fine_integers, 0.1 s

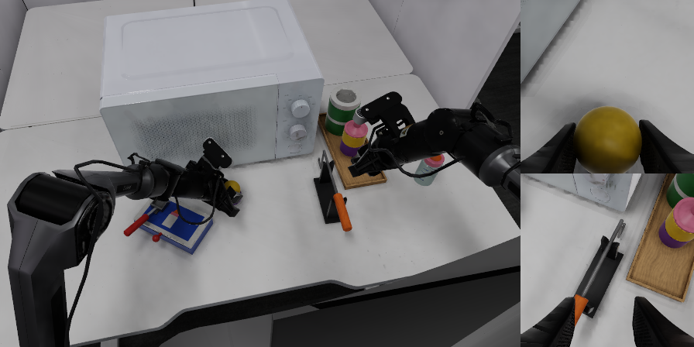R 288 -253 202, 50 21 -84, 37 -93 0, 40. L 374 3 39, 30 -57 -77, -89 -46 0, 42. Camera -142 37 796, 58 -12 -80, -19 -98 0
28788,-25285,20231,-28555,-5526,-8459,3952,37358,316,3863,22744,-13750,8247,4168

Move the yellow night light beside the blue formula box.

28806,-25269,20238,-28542,-5513,-8456,4026,37064,329,2948,22713,-13778,8168,3688
